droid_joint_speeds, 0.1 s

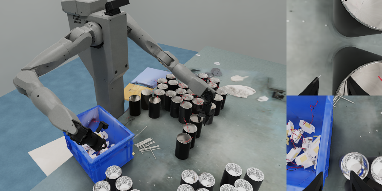R joints 13 -77 -2 83 -22 7 80, 454 -561 330, 6 57 -82, 99 -12 -1, 35. L joints 52 12 -49 -31 -21 8 69, 756 114 137, 1 -34 -94, -100 -6 1, 36. Camera 1096 -1131 1212, -46 68 -56, 83 56 0

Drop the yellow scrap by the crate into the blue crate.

[0.00, 0.00, 0.00, 0.00, 0.00, 0.00, 0.00, 0.60, 0.01, 0.02, 0.01, -0.05, 0.00, 0.04, 0.04, 0.60]
